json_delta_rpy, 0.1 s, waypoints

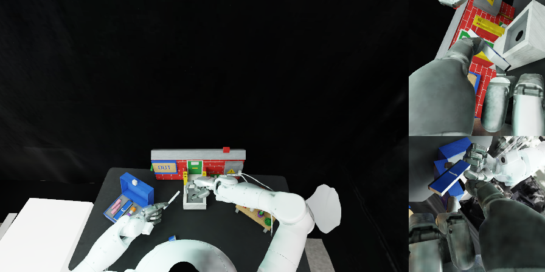R 445 26 216, -31 64 -71, -92 -39 5, 22, tips -50 -76 198, -47 -105 196, -26 -72 102, -8 -80 92, 10 -88 83. L 419 138 150, 36 -93 3, 35 11 -93, 28, tips -45 79 193, -45 117 193, -23 77 100, -6 82 91, 13 89 80. Camera -47 -36 1183, 68 -1 -73, 2 -100 3

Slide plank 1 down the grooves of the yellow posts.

{"right": {"position": {"x": -3.6, "y": 14.7, "z": -0.1}, "rotation": {"roll": -3.4, "pitch": -5.9, "yaw": 4.8}, "grip": 0.25, "thumb": {"thumb_x": 0.3, "thumb_y": -0.6, "thumb_z": -0.2}, "index": {"index_x": 0.3, "index_y": 0.6, "index_z": -0.3}}, "left": {"position": {"x": 1.1, "y": 2.7, "z": -0.3}, "rotation": {"roll": 1.0, "pitch": -0.2, "yaw": 0.6}, "grip": 0.16, "thumb": {"thumb_x": -0.1, "thumb_y": -0.2, "thumb_z": 0.1}, "ring": {"ring_x": 0.0, "ring_y": 0.1, "ring_z": -0.1}}}
